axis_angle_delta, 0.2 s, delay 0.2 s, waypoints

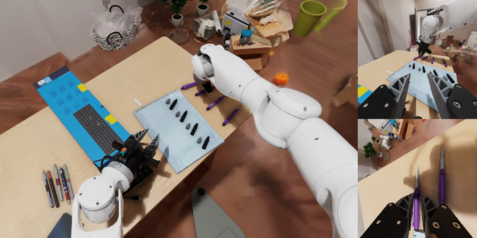R 600 -470 20, 37 -26 -89, -88 20 -43, 14. L 467 -146 130, 41 -87 -28, -91 -42 0, 35. Camera 155 2 763, 40 -34 -85, -64 -77 0

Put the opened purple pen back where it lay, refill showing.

right position: 0.1 0.2 -0.4; rotation: -0.19 0.97 -0.17 0.3; gripper: 2.3
left position: 0.0 0.0 0.0; rotation: 0.36 -0.36 -0.86 0.3; gripper: 3.6
